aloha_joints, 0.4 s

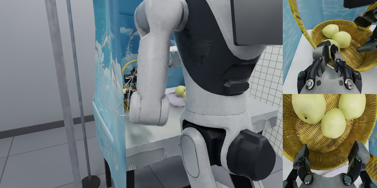R joints -19 -79 2 -69 -41 -8 50, 495 76 89, 33 38 -86, 93 -29 23, 104. L joints 101 -78 -70 -97 81 15 7, 437 177 108, 98 -10 -15, -10 -99 -1, 0. Camera -563 546 507, 85 -38 -35, -41 -91 0
[1.757, -1.364, -1.220, -1.694, 1.412, 0.261, 0.127, 0.00, -0.337, -1.382, 0.036, -1.213, -0.719, -0.136, 0.874, 0.86]

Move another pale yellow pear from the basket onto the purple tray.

[1.758, -1.364, -1.220, -1.691, 1.411, 0.262, 0.123, 0.00, -0.328, -1.444, 0.044, -1.077, -0.693, -0.213, 0.852, 0.85]
